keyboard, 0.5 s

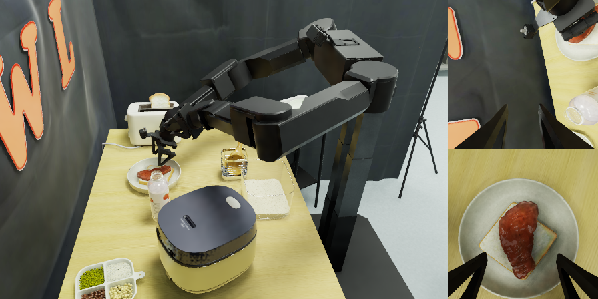R -257 826 1152, -42 89 -17, -39 -1 92, 81. L -172 605 1007, -83 47 30, 44 88 -16, 35. Camera 922, 0 56 83, 100 0 0

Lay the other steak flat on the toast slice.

R> d40 r70 w52 l1 L> z2
